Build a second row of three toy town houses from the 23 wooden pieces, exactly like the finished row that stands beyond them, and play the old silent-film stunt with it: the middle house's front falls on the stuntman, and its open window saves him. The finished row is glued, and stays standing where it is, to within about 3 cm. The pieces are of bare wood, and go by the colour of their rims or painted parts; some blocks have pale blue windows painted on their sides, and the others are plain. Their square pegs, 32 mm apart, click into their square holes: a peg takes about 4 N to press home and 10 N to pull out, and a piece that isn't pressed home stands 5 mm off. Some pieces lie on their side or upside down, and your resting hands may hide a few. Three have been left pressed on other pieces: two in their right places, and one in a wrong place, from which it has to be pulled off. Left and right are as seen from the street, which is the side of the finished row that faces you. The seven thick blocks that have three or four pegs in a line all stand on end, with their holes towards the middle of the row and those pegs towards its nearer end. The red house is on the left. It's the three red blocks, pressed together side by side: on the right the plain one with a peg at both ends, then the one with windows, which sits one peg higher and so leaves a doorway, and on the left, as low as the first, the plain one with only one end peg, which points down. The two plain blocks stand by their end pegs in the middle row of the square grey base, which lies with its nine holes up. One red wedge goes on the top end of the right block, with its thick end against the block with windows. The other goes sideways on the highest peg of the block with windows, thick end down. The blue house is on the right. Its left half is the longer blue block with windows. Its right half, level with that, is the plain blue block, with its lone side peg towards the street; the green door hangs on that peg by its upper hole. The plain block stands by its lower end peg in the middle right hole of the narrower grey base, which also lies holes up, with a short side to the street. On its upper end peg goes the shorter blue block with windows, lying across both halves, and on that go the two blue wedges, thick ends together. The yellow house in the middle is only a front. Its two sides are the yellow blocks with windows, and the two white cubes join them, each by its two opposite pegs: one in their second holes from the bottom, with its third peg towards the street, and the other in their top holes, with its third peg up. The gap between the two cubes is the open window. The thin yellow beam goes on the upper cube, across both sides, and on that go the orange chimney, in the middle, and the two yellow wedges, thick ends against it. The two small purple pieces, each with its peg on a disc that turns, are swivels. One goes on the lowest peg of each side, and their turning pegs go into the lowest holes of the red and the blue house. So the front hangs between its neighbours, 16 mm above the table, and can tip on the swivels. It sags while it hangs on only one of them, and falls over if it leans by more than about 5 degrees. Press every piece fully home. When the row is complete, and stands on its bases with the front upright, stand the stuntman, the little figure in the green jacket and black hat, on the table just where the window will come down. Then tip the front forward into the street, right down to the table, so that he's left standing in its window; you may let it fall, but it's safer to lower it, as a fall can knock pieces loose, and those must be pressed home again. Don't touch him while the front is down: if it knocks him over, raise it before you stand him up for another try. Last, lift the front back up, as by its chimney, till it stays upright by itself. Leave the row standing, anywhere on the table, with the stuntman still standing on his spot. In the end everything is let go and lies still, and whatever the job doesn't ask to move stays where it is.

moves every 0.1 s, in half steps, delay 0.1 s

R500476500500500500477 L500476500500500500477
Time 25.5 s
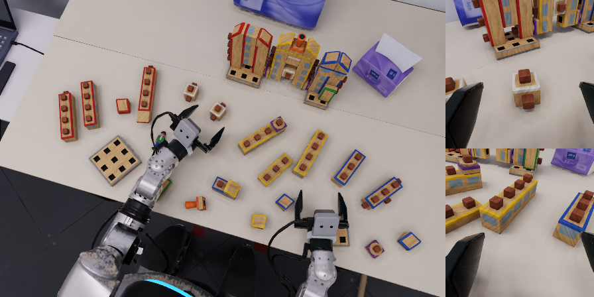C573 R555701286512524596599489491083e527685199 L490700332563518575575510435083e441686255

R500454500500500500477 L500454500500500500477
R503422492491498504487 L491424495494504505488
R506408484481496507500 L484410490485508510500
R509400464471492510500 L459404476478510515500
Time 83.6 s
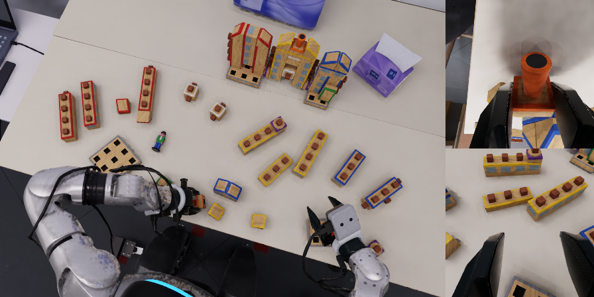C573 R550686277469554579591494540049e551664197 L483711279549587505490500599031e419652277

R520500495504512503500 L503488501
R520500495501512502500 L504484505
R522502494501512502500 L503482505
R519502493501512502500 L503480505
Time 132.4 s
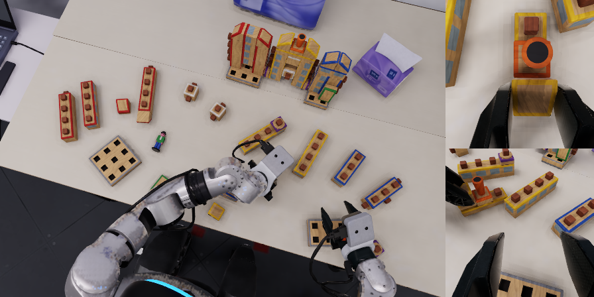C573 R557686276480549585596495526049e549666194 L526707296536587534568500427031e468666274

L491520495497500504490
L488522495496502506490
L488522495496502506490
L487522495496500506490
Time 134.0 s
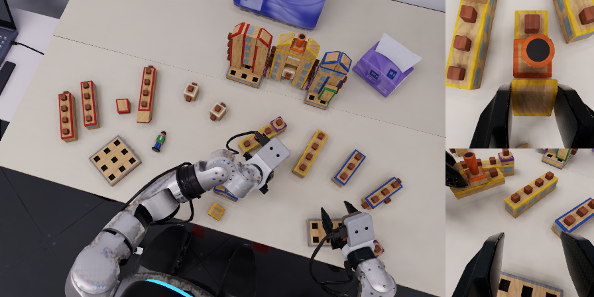C573 R557686276480549585596495526049e549666194 L523698301541583538567501425031e464665277

L464432571516516479490
L468440562514514482490
L471446554508512485490
L480460541508506489490
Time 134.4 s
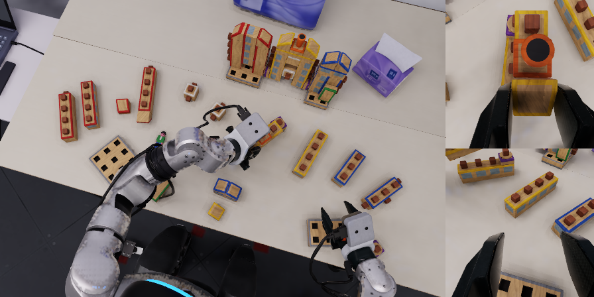C573 R557686276480549585596495526049e549666194 L515688313554574540560500420031e453660283

L468474531505506493490
L450482529505508496490
L429484537505506497490
L433502513502508499490
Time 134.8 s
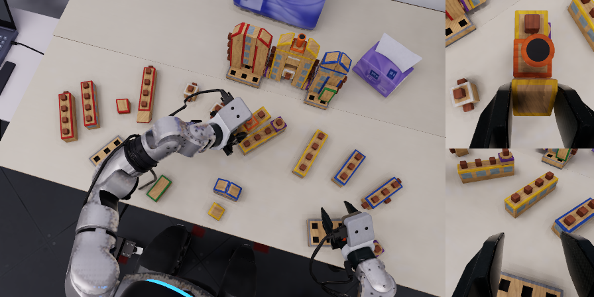C573 R557686276480549585596495526049e549666194 L507685319557572540557500418031e444657284

L437516493498508501490
L438524482497510504490
L461510488500506500490
L463516484499506503490
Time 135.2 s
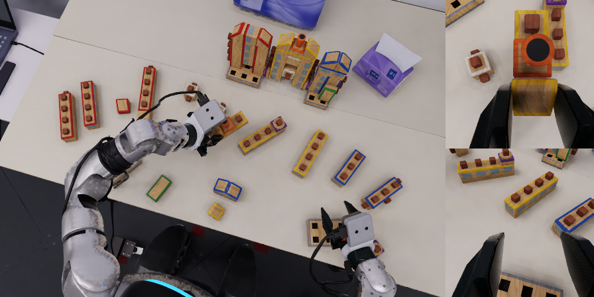C573 R557686276480549585596495526049e549666194 L494690318556575535553500415031e432656282

L458524478496508506490
L441534475495508513490
L461520484497506508490
L463524483495508512490
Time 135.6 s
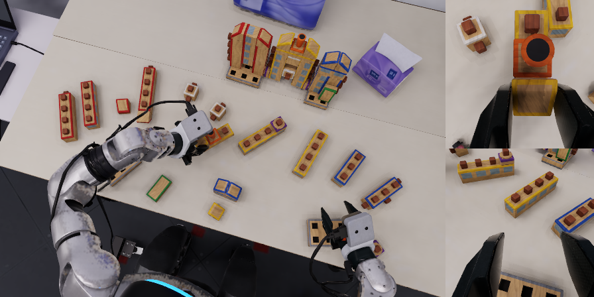C573 R557686276480549585596495526049e549666194 L486695313553579529548500412031e426656280

L455532480492510515490
L457530485494508514490
L471530492495506512490
L483532497495506509490
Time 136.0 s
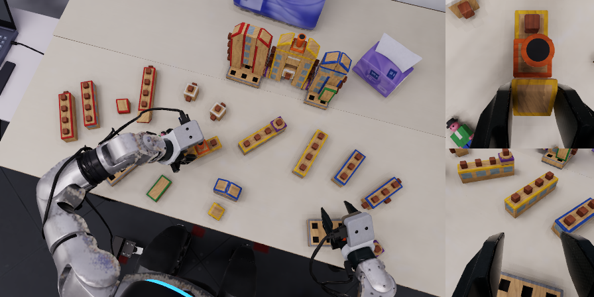C573 R557686276480549585596495526049e549666194 L479701309548585521542499409031e422655278

L484530503499502507490
L491524509
L497516508
L498512510
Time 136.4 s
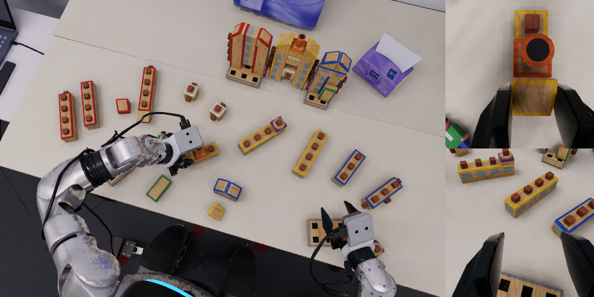C573 R557686276480549585596495526049e549666194 L477707308545587518540499408031e422656278

L496508511
L496506511
L493504508500496500519
L492504506500496500519
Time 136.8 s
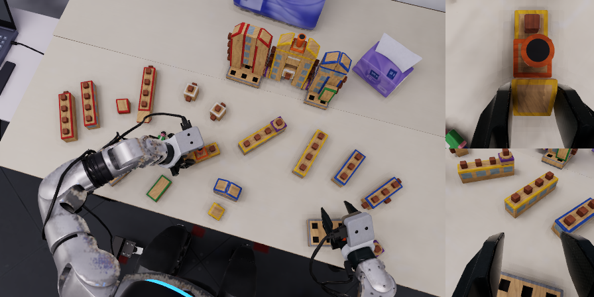C573 R557686276480549585596495526049e549666194 L478708308546587519539499408032e422656278

L492502506500496500516
L495498509
L495498509
L495498509
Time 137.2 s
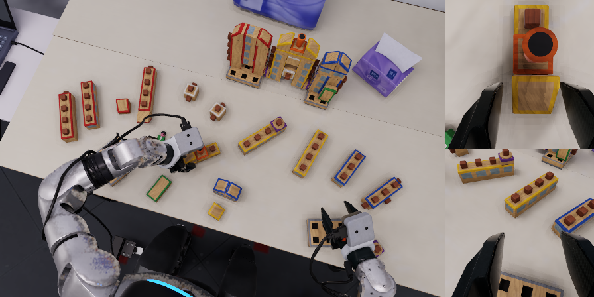C573 R557686276480549585596495526049e549666194 L477709308546587519540499408049e422657278

L498498505
L495486503
L490474498
L484454490
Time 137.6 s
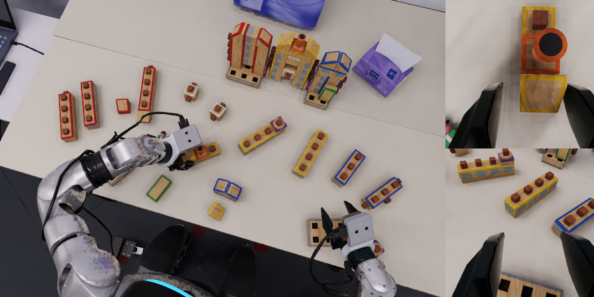C573 R557686276480549585596495526049e549666194 L476707309545587521541500409049e421656277

L486438485
L493444477498512492500
L505460469497524486500
L517480458497536479500
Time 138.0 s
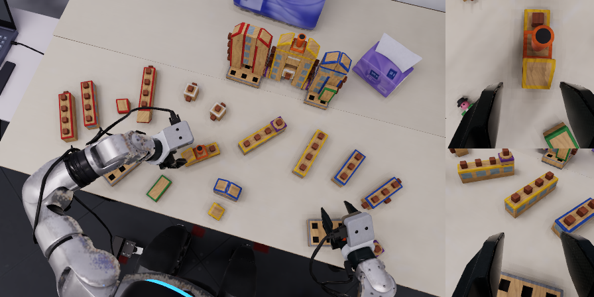C573 R557686276480549585596495526049e549666194 L473699307547586519539499408049e417651276

L523490455500540478500
L524498448499542476491
L525498447501542475491
L525498447501544475495
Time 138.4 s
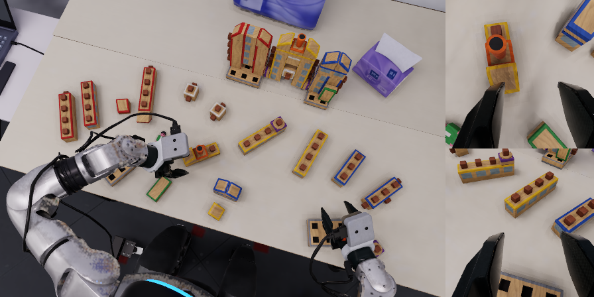C573 R557686276480549585596495526049e549666194 L476697299561579505517493402043e413649273

L525498446501544475500
L523500447499542476500
L521500447499542476500
L521502447499540476500
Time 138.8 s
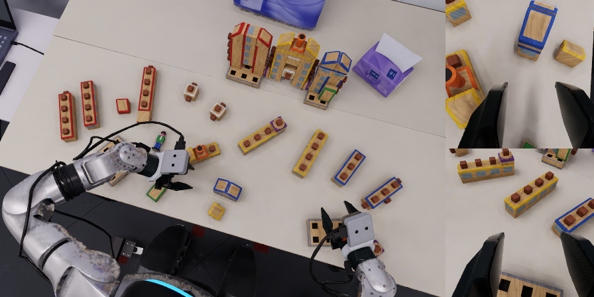C573 R557686276480549585596495526049e549666194 L480697290572569488490493401041e411650270

L519504448499540476500
L512502465499526485500
L510504471500524487500
L509506469498524487500
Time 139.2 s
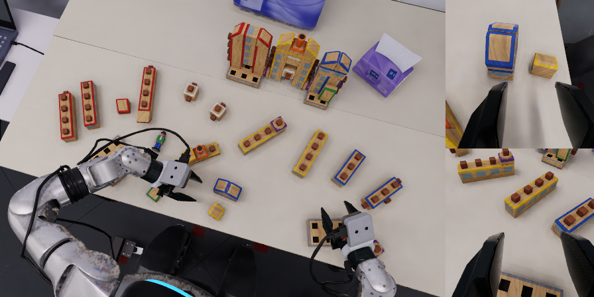C573 R557686276480549585596495526049e549666194 L483697283576559473469496405041e412654270

L511508468497524486500
L505506478498516492500
L505508482497512495500
L506510484497510495500
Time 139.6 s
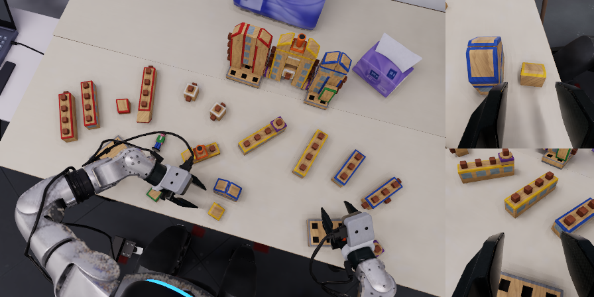C573 R557686276480549585596495526049e549666194 L485697279576554464458499409041e413657270

L508512485497510495500
L509512487497510495500
L508512485497512495500
L507508488497510495500
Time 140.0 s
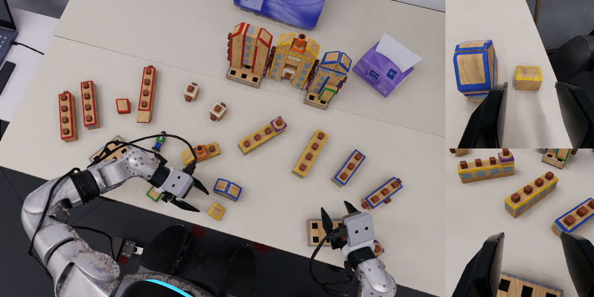C573 R557686276480549585596495526049e549666194 L486699277575551459453499412041e415659270

L505504491498506496500
L504500494
L503500496
L503500496
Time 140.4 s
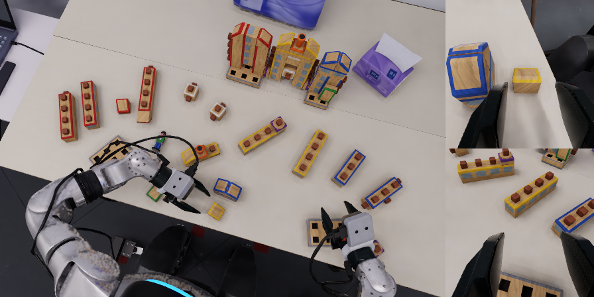C573 R557686276480549585596495526049e549666194 L487700276575550457450500413041e416661270

L502500495
L504498494
L502498495
L503498496
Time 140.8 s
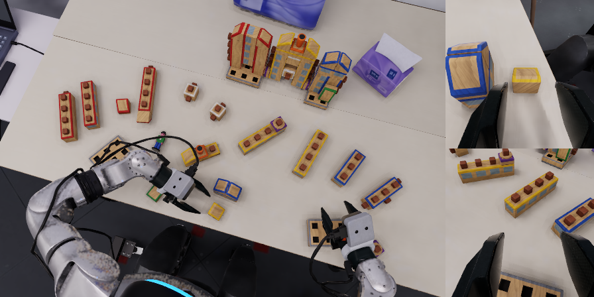C573 R557686276480549585596495526049e549666194 L487700276575550457450500413041e416661270

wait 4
L510518497500498500506
L522538494502498499506
L529548490
L530546488
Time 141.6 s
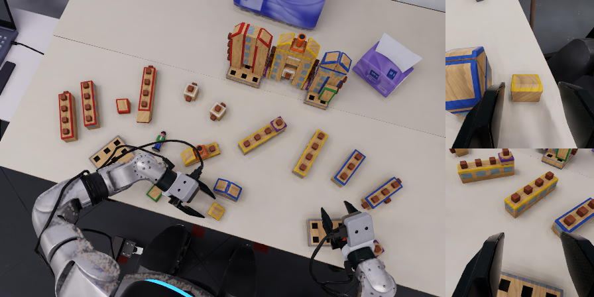C573 R557686276480549585596495526049e549666194 L490703274576548456450500414046e418664270

L525534488
L522528489
L509518496502500504460
L502512499502500504460
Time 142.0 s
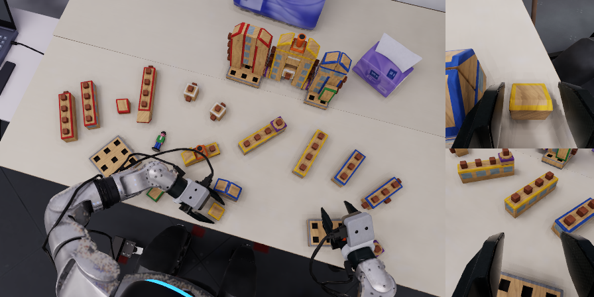C573 R557686276480549585596495526049e549666194 L495708272576548456450500414039e422668270

L496508502501500502468
L498506501501500502470
L496506502501500502470
L496508502502498504470
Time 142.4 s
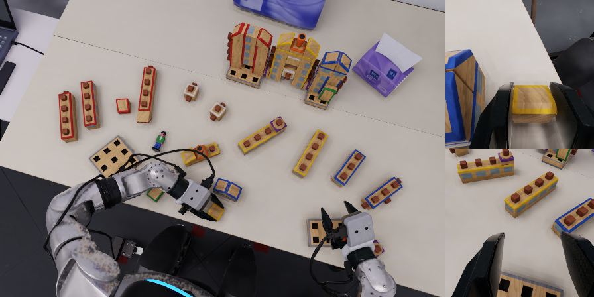C573 R557686276480549585596495526049e549666194 L496708271576548456449500414031e422668270

L496498502
L498490501
L498478501
L500464500
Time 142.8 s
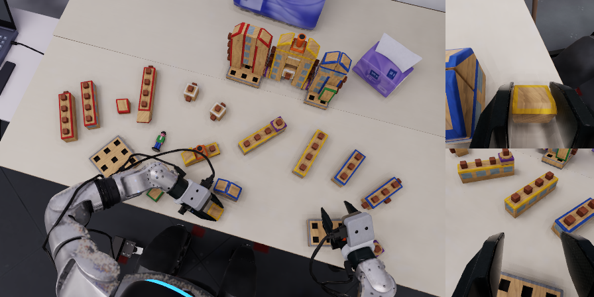C573 R557686276480549585596495526049e549666194 L495708272575551457450500413031e421667271

L504442509500490496490
L504428518497482495490
L505418533497470495490
L506414544497464495490
